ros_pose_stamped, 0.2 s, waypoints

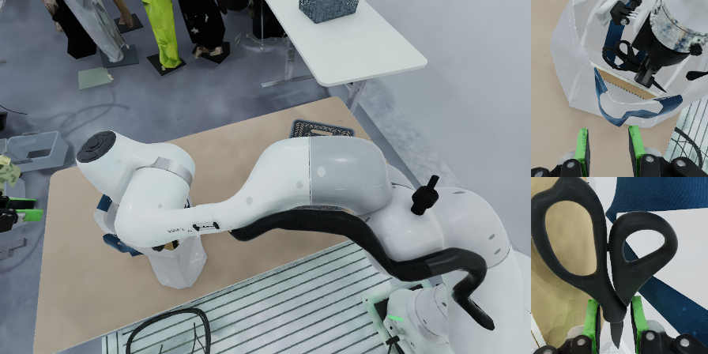R 434 192 121, -3 0 -100, -1 -100 0, 24. L 467 381 339, 17 -57 -81, -85 -51 17, 33. Camera 133 20 774, 48 -17 -86, -35 -94 -1
right_pose: {position: {x: 0.4341, y: 0.1925, z: 0.1213}, orientation: {x: 1.000, y: -0.004, z: -0.017, w: 0.000}}
right_gripper: {position: 0.0237}
left_pose: {position: {x: 0.4666, y: 0.3815, z: 0.3391}, orientation: {x: 0.839, y: -0.446, z: 0.219, w: 0.221}}
left_gripper: {position: 0.0328}

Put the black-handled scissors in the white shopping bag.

right_pose: {position: {x: 0.4362, y: 0.1933, z: 0.1222}, orientation: {x: 1.000, y: -0.003, z: -0.021, w: -0.002}}
right_gripper: {position: 0.0001}
left_pose: {position: {x: 0.4666, y: 0.3814, z: 0.3392}, orientation: {x: 0.839, y: -0.446, z: 0.219, w: 0.221}}
left_gripper: {position: 0.0329}
